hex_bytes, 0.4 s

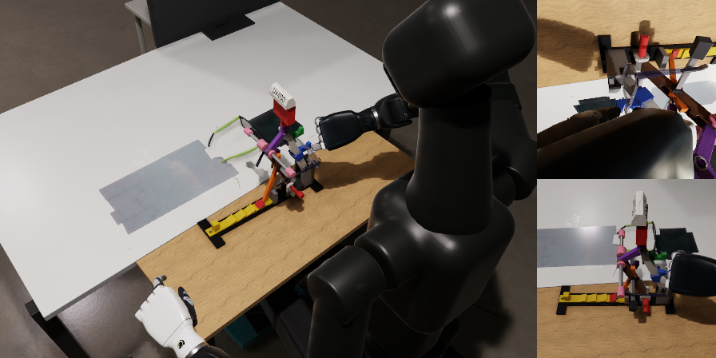R 120 881 922, -42 86 29, -78 -17 -61, 13, tips -30 90 169, -32 129 175, -33 99 117, -52 101 114, -69 103 109. L -191 892 533, -13 49 86, -73 -64 25, 32, tips -7 85 173, -7 137 185, 6 98 122, 25 101 123, 44 103 122. Camera 1054, 0 74 68, 100 0 0

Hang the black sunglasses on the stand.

7285557B28197D2818C2D7FF7EF8057FF810806800800800800800800800800800800800800800800800AA0800800800800800800800800800800800800800800800
